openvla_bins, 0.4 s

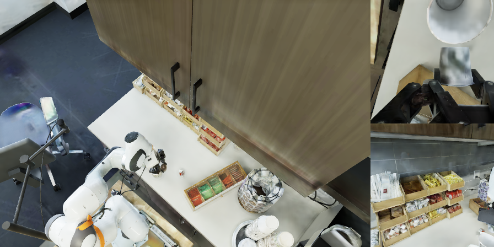R -122 240 1615, 36 52 77, 32 -85 42, 44. Camera 1722, 0 -46 -89

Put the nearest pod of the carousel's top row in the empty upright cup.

109 121 137 123 129 109 10
